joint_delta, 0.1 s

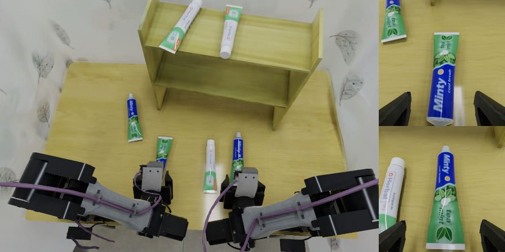R joints 102 94 33 -46 55 110, 103 -123 67, 84 1 -55, 0 -100 -1, 69. L joints -100 93 33 -46 -55 -109, 106 126 66, 83 0 -55, 1 -100 0, 58. Camera -102 2 893, 41 4 -91, 5 -100 -2

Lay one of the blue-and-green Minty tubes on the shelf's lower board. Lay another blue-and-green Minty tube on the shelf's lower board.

R486498487521504476501 L503498486534496521501
